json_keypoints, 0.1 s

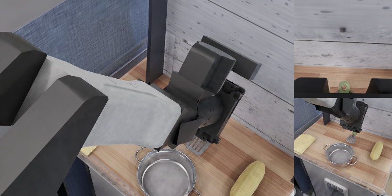R 376 10 45, 76 2 -65, 3 -100 0, 17. Camera 8 -162 613, 46 41 -78, 66 -75 0
{"arm": {"points": [285.7, 7.4, 123.8, 376.0, 28.4, 45.4, 377.0, -8.5, 45.3]}}

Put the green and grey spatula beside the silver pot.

{"arm": {"points": [298.4, -16.9, 112.1, 387.2, -15.3, 30.8, 385.1, -35.2, 30.6]}}
